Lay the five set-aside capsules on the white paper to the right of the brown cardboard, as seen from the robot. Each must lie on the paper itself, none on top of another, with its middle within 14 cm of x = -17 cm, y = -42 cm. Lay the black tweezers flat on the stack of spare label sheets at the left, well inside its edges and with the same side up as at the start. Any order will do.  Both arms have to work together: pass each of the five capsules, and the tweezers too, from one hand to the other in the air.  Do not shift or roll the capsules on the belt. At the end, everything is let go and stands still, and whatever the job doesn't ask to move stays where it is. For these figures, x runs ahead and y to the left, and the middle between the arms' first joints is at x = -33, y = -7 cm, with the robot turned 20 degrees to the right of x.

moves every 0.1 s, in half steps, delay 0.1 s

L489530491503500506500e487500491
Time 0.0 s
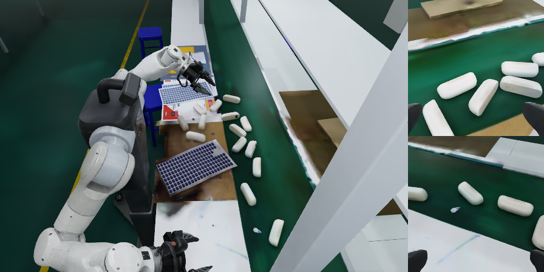C546 R501691318574557536545499411083e394695324 L512693521578556473469498405083e390686514

L458604467506498519500e454498467
L412672432512498531500e414488437
L372688400512502537500e390468416
L360652385510502533500e393448411
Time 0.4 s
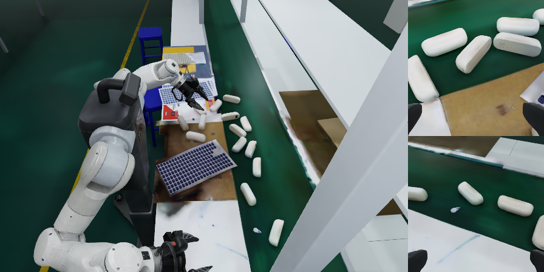C546 R501691318574557536545499411083e394695324 L496723510566572480471500404083e379683505

L380596397507500523500e412440419
L424544430504502514500e448454448
L470514469e479478478
L495502493
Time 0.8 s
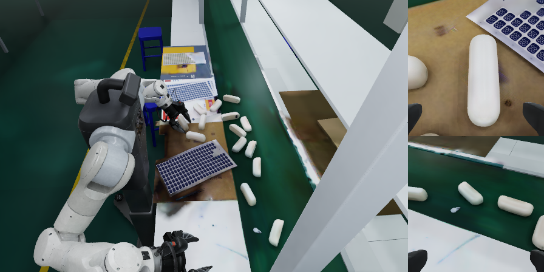C546 R501691318574557536545499411083e394695324 L479736496557580482470500404083e365675493

hold
hold
hold
L502502498500500500474
L502504496500500500474
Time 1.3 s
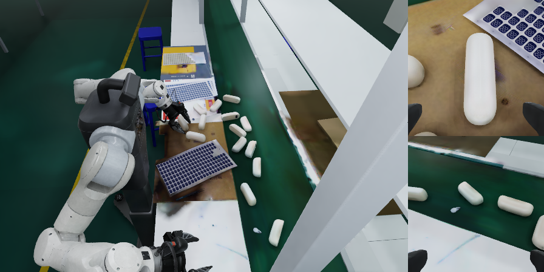C546 R501691318574557536545499411083e394695324 L479736496557580482470500405072e365675493

L503506494500500498485
L505506493
L506506495
L504506496
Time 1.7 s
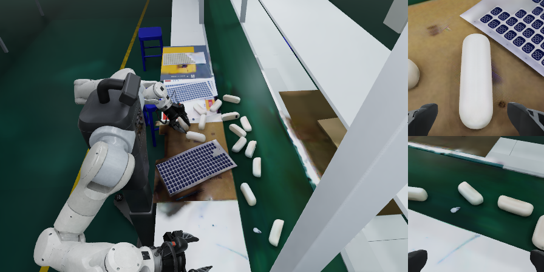C546 R501691318574557536545499411083e394695324 L480737494558580482470500405057e365676493

L504508496500502502500
L504506496
L502504500
hold
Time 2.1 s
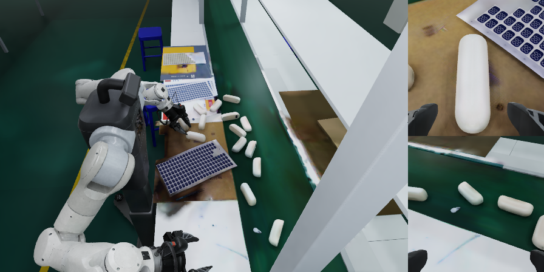C546 R501691318574557536545499411083e394695324 L480738493557580481469500405057e366677494

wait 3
L506508499
L512516497
L509514495
L506510497
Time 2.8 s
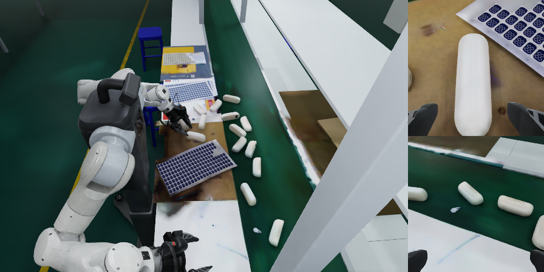C546 R501691318574557536545499411083e394695324 L482741493557580482469500405057e368678495

L506508499
L506510499
L506510497
L506508497e506494515
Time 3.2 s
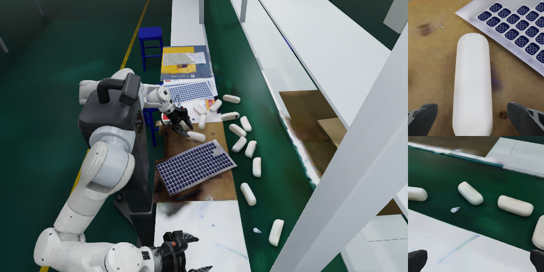C546 R501691318574557536545499411083e394695324 L483743492557580482469500405057e369679496

L506508499e506494517
L506510497
L507514495500500500490
L509514495500500500490
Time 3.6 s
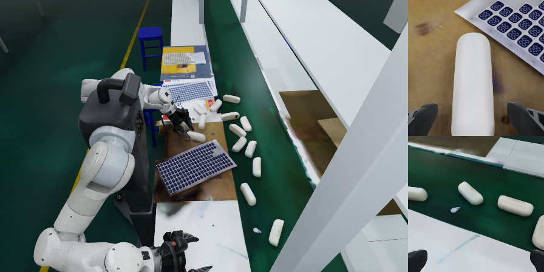C546 R501691318574557536545499411083e394695324 L485745492557580482469500405053e371680498

L512516497500500500494
L512516499
L506510499498500500476
L502502500498500500476e503490512
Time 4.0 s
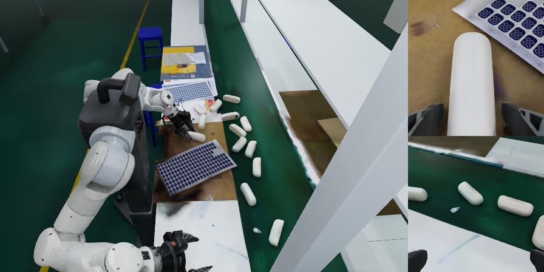C546 R501691318574557536545499411083e394695324 L487747491557580482469500405037e372682500

L500494498500500500486e501486512
L498492500502500500490
L500480500500500498490
L502472500500500500490
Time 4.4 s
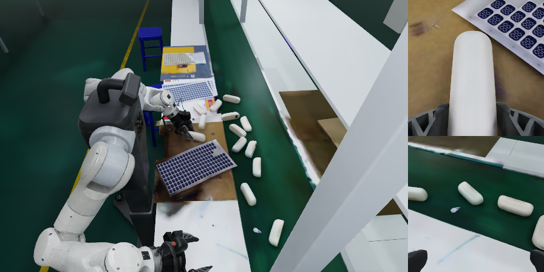C546 R501691318574557536545499411083e394695324 L487746492557580482469500405034e372680501

L502468498
L502468498
L502472500e497482510
L500472500e497480512
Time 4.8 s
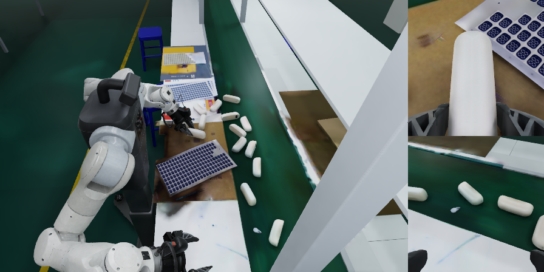C546 R501691318574557536545499411083e394695324 L487740491557580482470500405034e372679501

L500470500
L500470498
L502482498
L500494498e499490506
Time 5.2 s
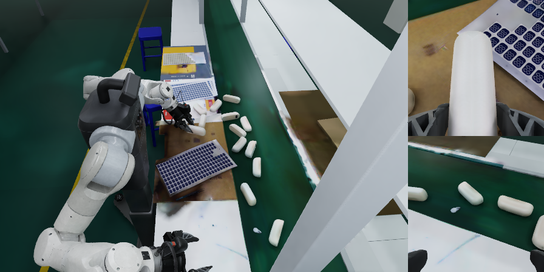C546 R501691318574557536545499411083e394695324 L487735492557580482469501405034e372677503

Le499490506
hold
hold
hold
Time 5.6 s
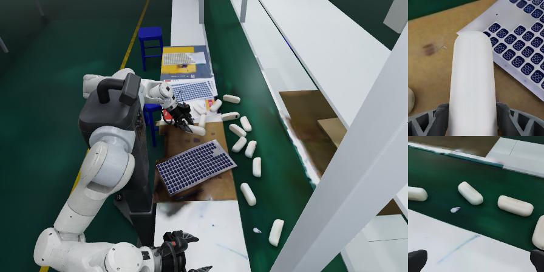C546 R501691318574557536545499411083e394695324 L486735491557580482469500405034e372676504

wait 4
L502500500e502498504
L508498499500504498490e508496513
L514496498502510498490e515492524
L520496498504514500490e524486537
L525494493506518497490e534482549
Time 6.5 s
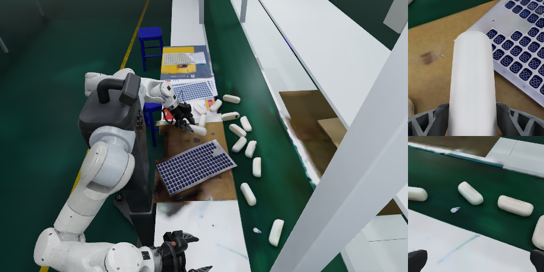C546 R501691318574557536545499411083e394695324 L489734490556580479463502407034e375674509

L533490490508522497490e542476554
L537490488508524497490e555472560
L544486483509528495490e563468561
L546486477510530497490e573464562
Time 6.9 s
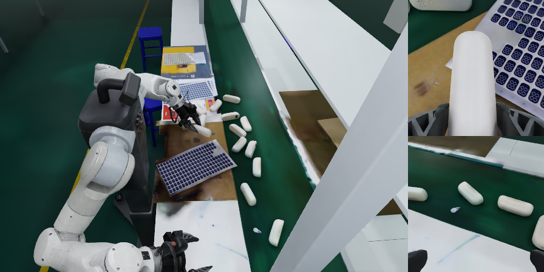C546 R501691318574557536545499411083e394695324 L497732487555579473447508416034e387668520

L549484466507532495490e585460559
L552482458507534495490e595456554
L551484452509536495490e602454545
L552480442509536495490e609452536
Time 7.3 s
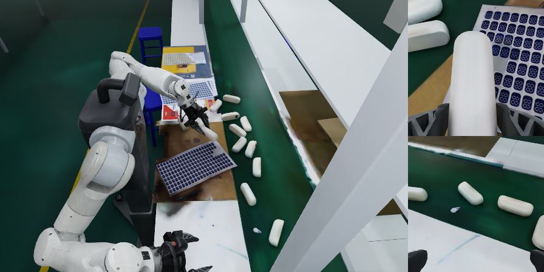C546 R501691318574557536545499411083e394695324 L507728477549579464427515433034e406659531

L547482434507536495490e614450525
L544480425506538495490e614450513
L537484417506536497490e617454501
L530486410504536498490e614454491
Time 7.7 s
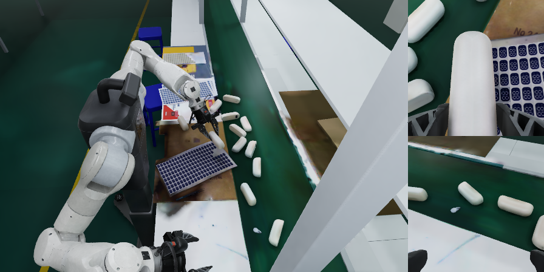C546 R501691318574557536545499411083e394695324 L516724460540580455412520457034e429649534

L524486411504536496490e608454480
L518490409504534498490e601460470
L510492410504530498490e595464465
L504492411502528498490e584468460
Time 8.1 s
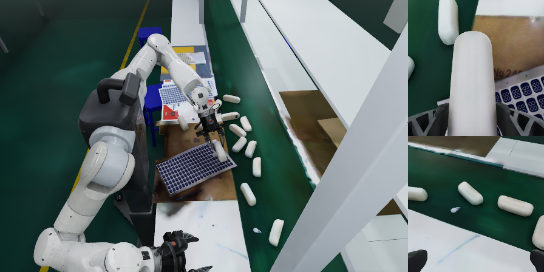C546 R501691318574557536545499411083e394695324 L519721440529580447404522481034e451641530

L499494418500526500490e574474459
L496494426500524500490e564478459
L493498436500520500490e552482462
L492498449500514500490e541486467
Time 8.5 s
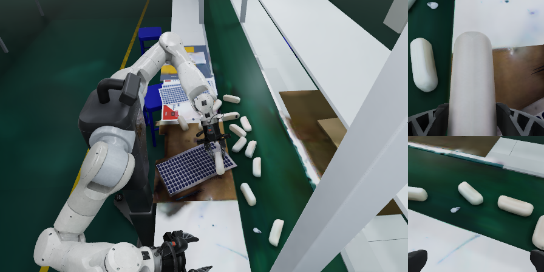C546 R501691318574557536545499411083e394695324 L517720424519580443403522499034e465636522

L494498464500510500490e528490477
L498498480e515494486
L503500494e506498495
L504500500
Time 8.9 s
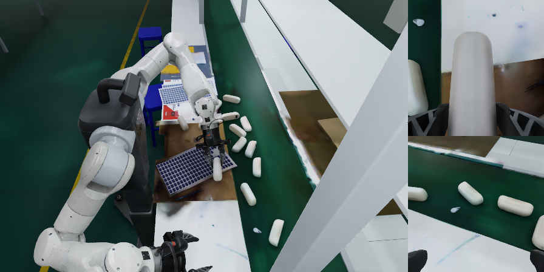C546 R501691318574557536545499411083e395695324 L516720419516580442402522503034e469634518

L504500502
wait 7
R502500502e502502500
R509502511502496498500e508504497
R521504524504492498500e516508496
R530504535504490498500e523512493
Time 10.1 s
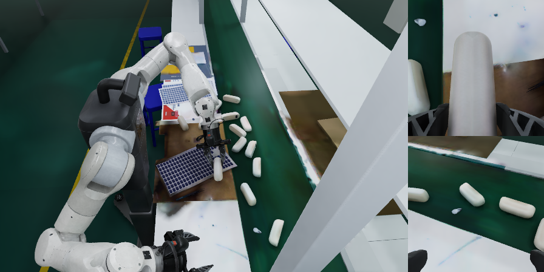C546 R503691320573555539547499412083e396696324 L517720419516580442403522503034e469634518

R537502546506488495500e531514492
R545502559507484493500e537518492
R549500573507480493500e545518489
R552498583505478491500e551518488
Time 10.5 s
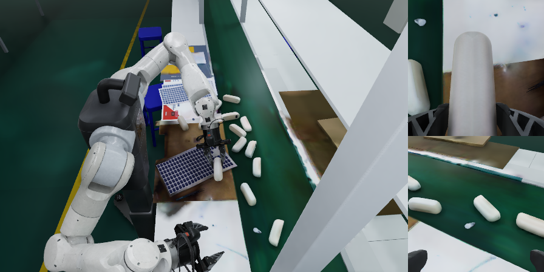C546 R512692332571551549556501417083e404699322 L517720419516580442403522503034e469634518

R553496593505474491500e557516487
R550494603505472491500e563514485
R547492609503472492500e567512486
R541492616501470492500e571508486
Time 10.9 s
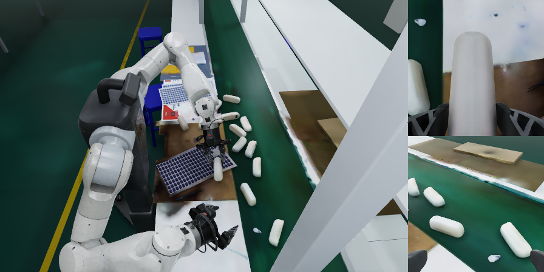C546 R521691349565546561569500427083e414701319 L517720419516580442403522503034e469634518

R536490621499468492500e573504486
R526492622499468494500e575498485
R518496621495470493500e573494486
R509500618493470493500e571490486
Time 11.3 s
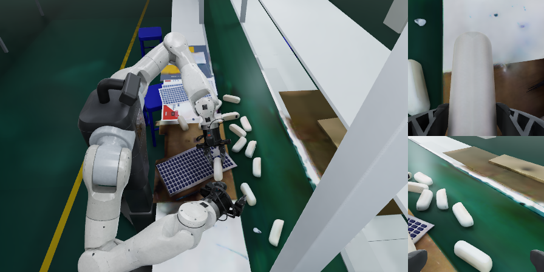C546 R528690373552544573582496444083e428702316 L517720419516580442403522503034e469634518

R499504615491470495500e571484486
R494510607487470495500e571478486
R487518596485472496500e567474486
R483526584483476496500e559472487
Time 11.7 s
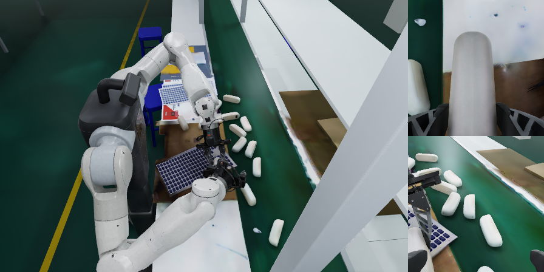C546 R527692398537549579593488465083e443697313 L517720419516580442403522503034e469634518

R480532575483478496500e553470488
R477538563481480496500e549466486
R477542549480482498500e545464487
R478546537480484498500e539464488
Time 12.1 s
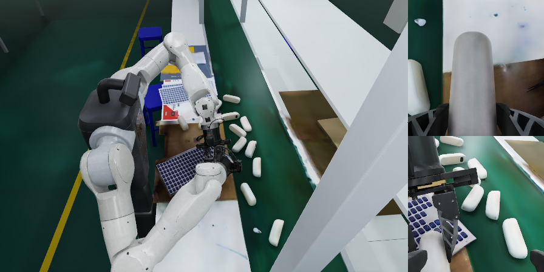C546 R523700411527558577596482480083e453691311 L517720419516580442403522503034e469634518

R481548524482488498500e533464488
R482548516482490498500e527466487
R483548508482490498500e523466489
R486544500484492500500e519468490
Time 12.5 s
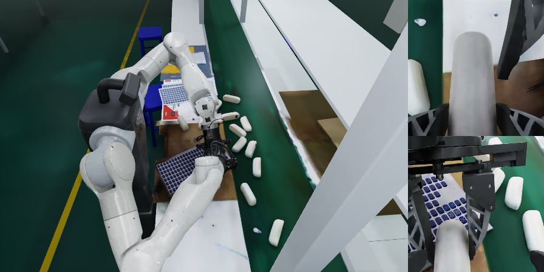C546 R519710415522567571597479491083e459684308 L517720419516580442403522503034e469634518

R489542493486496500500e515472490
R493536491488496499500e511476493
R491530491488496499500e509480495
R497524490490498499500e507482495
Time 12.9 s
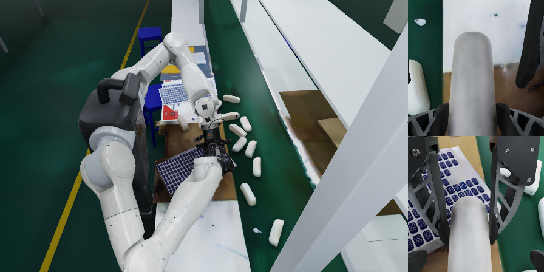C546 R517717413520574565597478496083e462679307 L517720419516580442403522503034e469634518

R497518492494500499500e506486495
R498510496e502492498
R498504498e502498500
hold
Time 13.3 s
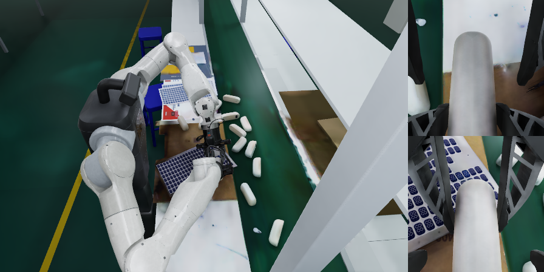C546 R516720412520575563597477496083e463677306 L517720419516580442403522503034e469634518

hold
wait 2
R500500500498500500460
R500500500498500500460
R500500502500498500460
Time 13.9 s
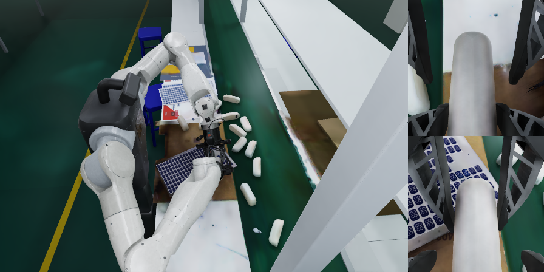C546 R517720412520576562597477496050e463677306 L517720419516580442403522503034e469634518

R500500500500500500474
R500500500500500500486
R500500500500500502490
R500500500500500500490
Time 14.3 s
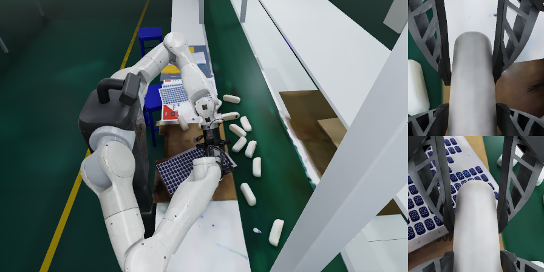C546 R516720412520576562597477497034e463677306 L517720419516580442403522503034e469634518

R500500500500500500490
L500500500500500500540
L500500500500500500540
L500500500500500500530
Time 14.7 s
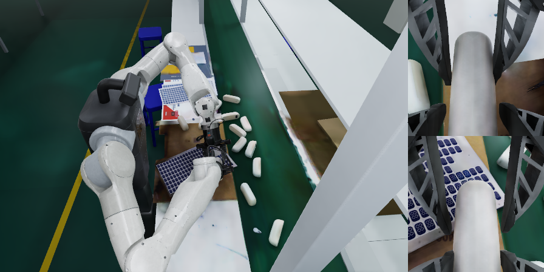C546 R516720412520576562597477497034e463677306 L517720419516580442403522503054e469634518

L500500500500500500510
hold
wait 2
R499504494e500496498
R500516478494496503490e497482488
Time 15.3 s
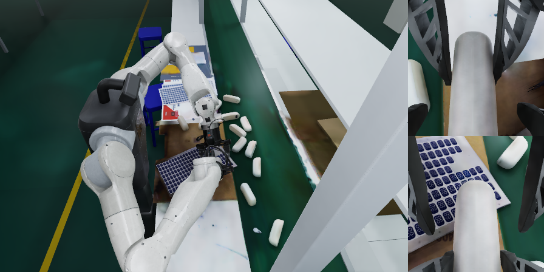C546 R517720412520576562597477497034e463676306 L517720419516580442403522503073e469634518

R499532452489492505490e492462479
R501540421487492506490e482444470
R500548391485494508490e468432463
R495548366483498510490e456426463
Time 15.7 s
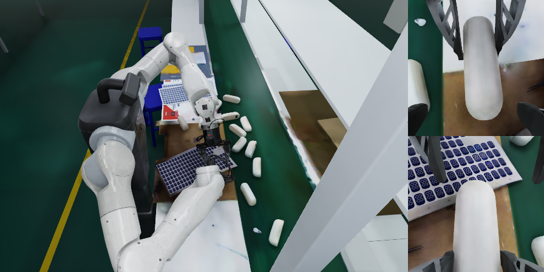C546 R515728397512581557598482505034e458666300 L517720419516580442403522503073e469634518

R488542344485502512490e440426465
R479532331489504513490e426430468
R468524326494510515490e415440475
R455516334500514514490e408452484
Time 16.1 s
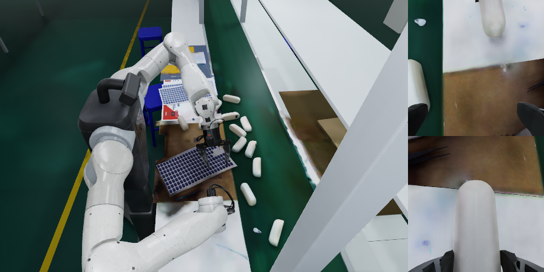C546 R511735364505586551600491504034e444653294 L517720419516580442403522503073e469634518

R441512352505516511490e402466491
R434508377509516509490e405482499
R435506405513516507490e414496504
R442506432514514502490e428502508
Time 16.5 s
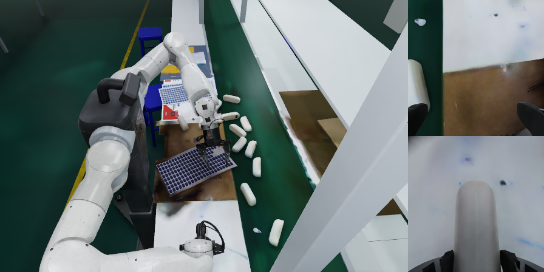C546 R499737340504584554600498495034e428647293 L517720419516580442403522503073e469634518

R455506455512510501490e447506508
R473504477508506501490e470506505
R491500491e490504501
hold
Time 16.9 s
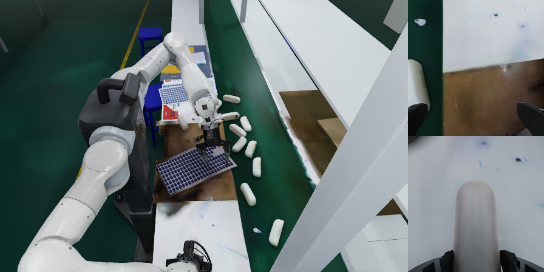C546 R491738332507580560599500489034e418648294 L517720419516580442403522503073e469634518

hold
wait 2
L502500504e498500500
L512506515496498504500e496500504
L524512534493496509500e491502507
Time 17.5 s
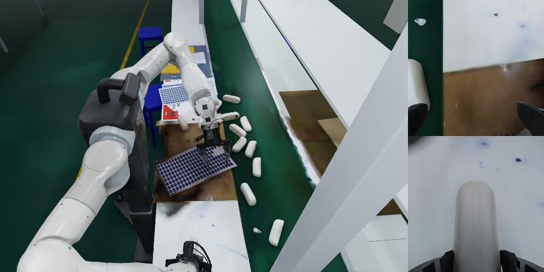C546 R491738332507580560599500489034e417648294 L517720420516579441402521503073e469634518

L537520558491492513500e487504512
L545522577489492513500e483506514
L548526601487490514500e480508516
L544528624487490514500e476510519
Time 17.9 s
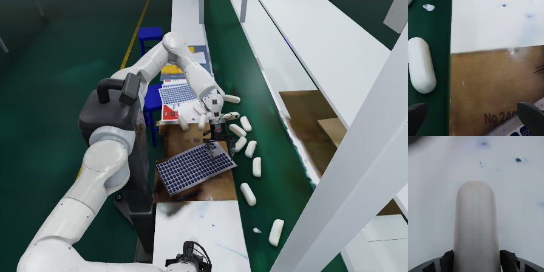C546 R491738332507580560599500489034e417648294 L524724432511576436401512498073e466635521

L537528647489492511500e474510519
L525528666491496507500e472510519
L507528682494498505500e470512520
L486528693e470512520
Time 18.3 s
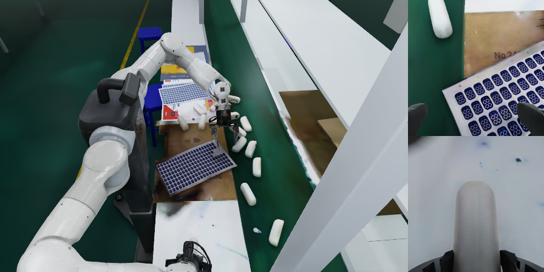C546 R491738332507580560599500489034e417648294 L529729462507571430400505495073e461637525

L462526696504502502500e470510518
L444522694508506501500e472512515
L432520685512508501500e474512515
L421516670514508502500e475510513
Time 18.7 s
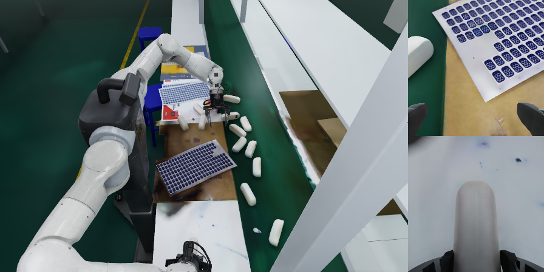C546 R491738332507580560599500489034e417648294 L517734506502573432400503501073e454640528

L420512646515508504500e479508510
L429508619512508503500e483508508
L445504587510506503500e487506506
L464504552506502503500e492504503
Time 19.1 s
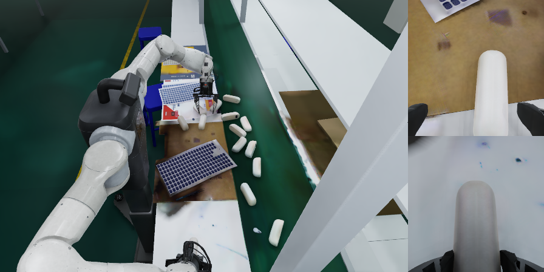C546 R491738332507580560599500489034e417648294 L502736531496579439400500507073e451641530

L486502520e496500500
L494502505
hold
hold
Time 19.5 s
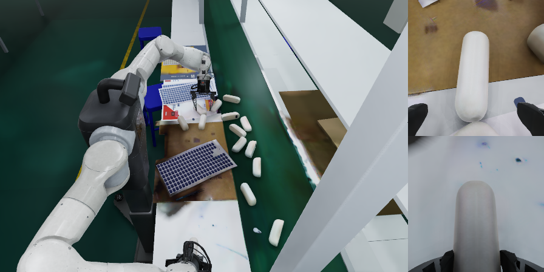C546 R491738332507580560599500489034e417648294 L500736533495580440400500508073e450642530

hold
L500502498500502500483
L499504494500504500483
L503506492500506500490
L503506490
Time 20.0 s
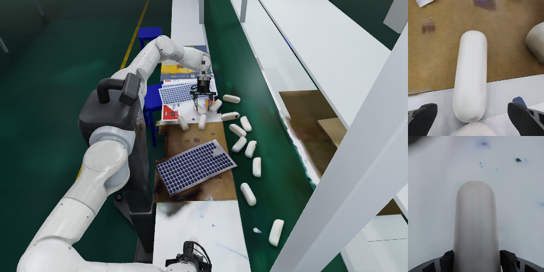C546 R491738332507580560599500489034e417648294 L500737532494580440401500510057e451642530

L503504492500504500500
L503506492
L503506492500504500500
L501506492500506498500
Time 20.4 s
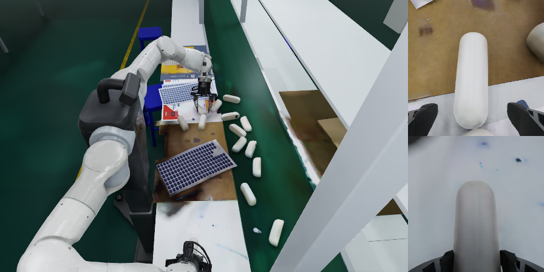C546 R491738332507580560599500489034e417648294 L500738531492580440401499512057e452642530

L503504494
L502502496
hold
hold
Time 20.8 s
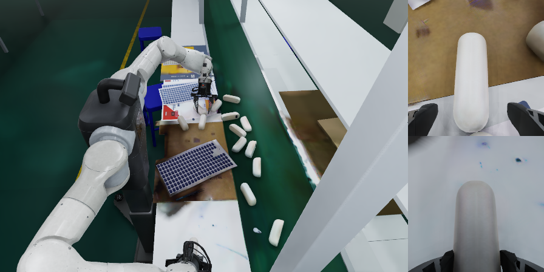C546 R491738332507580560599500489034e417648294 L500739531492580440401500514057e453642530

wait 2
R500506500 L501508492
R500510500 L500516486
R500514502 L497514488
R498514500 L495510493
R498514500 L497510494
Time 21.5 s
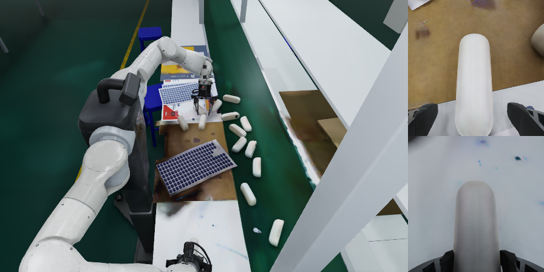C546 R491739332507579560599499489034e418648294 L501741528492580440401501514057e453643529

R498516500 L497510494
R498516500 L495510494
R498514500 L495510494
R498514500 L495512493
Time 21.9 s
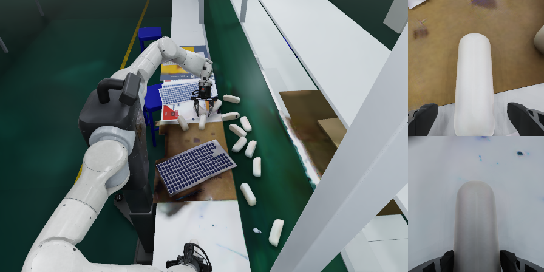C546 R491742332507579560599499489034e420648294 L501743527492580440401501514057e453643530

R498516500 L497512492e493510505
R498516500 L497514490500500502490e493510505
R498514500 L497514488500500502490
R498516500 L497516488500500502494
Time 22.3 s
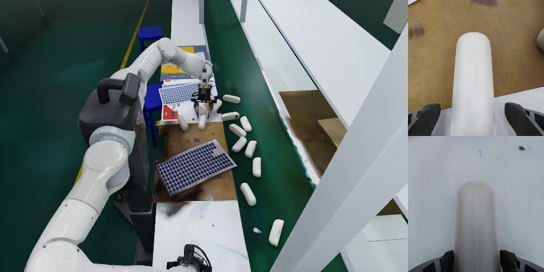C546 R491744332507579560599499489034e421648294 L500745526492580440401500514051e452644530

R498518498 L499516488
R496512498498498502519 L497510492500500500476
R498504500498498502519 L500502496500500500476
R498498500500500500513 L500496500500500500486
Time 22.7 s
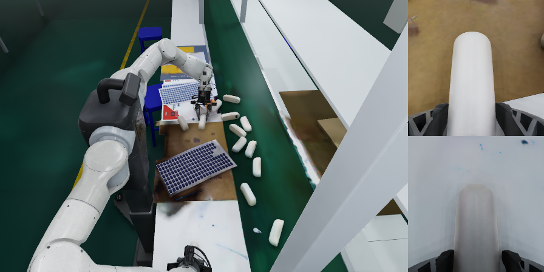C546 R491746332506580560599500489050e422649293 L500747524491580440401500514034e453645530

R500494500 L500492500500500500490
R500484496 L498484500500498500490
R499476494 L498476502500498500490
R501472492 L498472500
